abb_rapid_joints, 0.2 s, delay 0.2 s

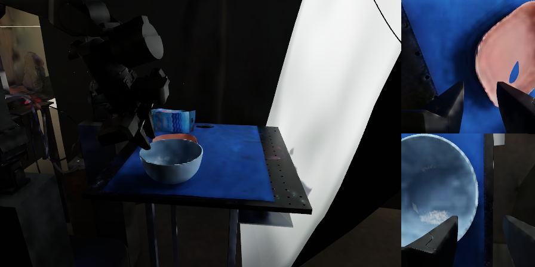R joints -10 91 76 -58 -16 -5, 348 -262 142, 33 22 -92, 1 -97 -23, 33. L joints -50 82 52 -35 -16 -122, 243 31 86, 47 -13 -87, 84 -23 49, 24. Camera 511 -755 354, -11 92 -37, 99 11 0
T_ROB_R: MoveAbsJ [-9.5,90.9,76.1,-57.8,-15.7,-5.4], vmax, fine, tool0;
T_ROB_R: g_MoveTo 33.4;
T_ROB_L: MoveAbsJ [-50.4,82.3,52.3,-35.5,-16.4,-121.7], vmax, fine, tool0;
T_ROB_L: g_MoveTo 24.3;

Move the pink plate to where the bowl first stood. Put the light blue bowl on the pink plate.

T_ROB_R: MoveAbsJ [-9.5,91.0,76.2,-57.8,-15.7,-5.4], vmax, fine, tool0;
T_ROB_R: g_MoveTo 33.7;
T_ROB_L: MoveAbsJ [-50.1,82.0,51.9,-35.3,-16.2,-121.6], vmax, fine, tool0;
T_ROB_L: g_MoveTo 24.2;
